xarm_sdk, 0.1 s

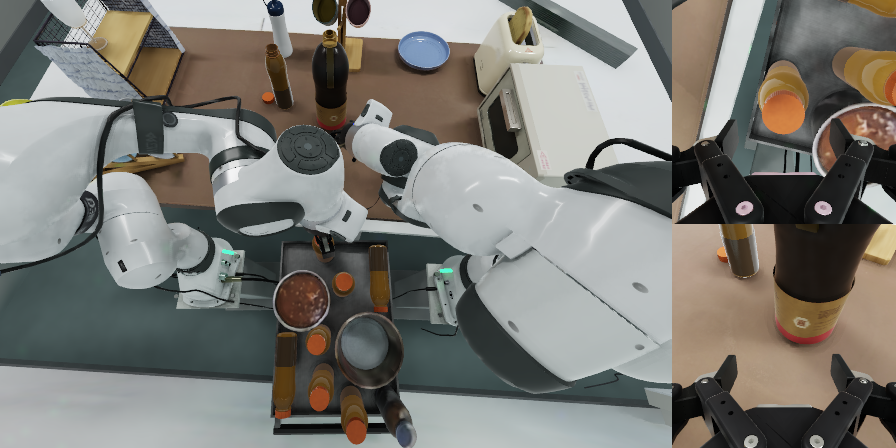R 381 22 103, 69 39 -61, 51 -86 1, 88. L 45 37 125, -1 1 -100, -94 -34 0, 76. Camera -119 -9 702, 32 2 -95, 7 -100 0
right.set_servo_cartesian([381.1, 22.1, 102.7, 179.0, -52.3, 31.2])
right.set_gripper_position(850)
left.set_servo_cartesian([45.2, 37.2, 125.2, 179.7, 0.5, -69.9])
left.set_gripper_position(740)

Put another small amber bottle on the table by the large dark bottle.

right.set_servo_cartesian([381.2, 22.0, 102.5, 179.0, -52.3, 31.2])
right.set_gripper_position(846)
left.set_servo_cartesian([45.2, 39.1, 124.3, 179.9, 0.2, -70.3])
left.set_gripper_position(739)
